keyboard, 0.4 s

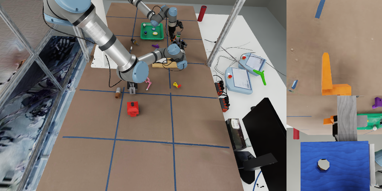R 304 761 1105, 2 0 100, -100 2 2, 30. L 318 959 1389, 15 99 3, 21 0 -98, 20. Camera 1005, 1 82 57, 100 -1 0

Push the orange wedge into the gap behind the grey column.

R> x30 L> w1 x19
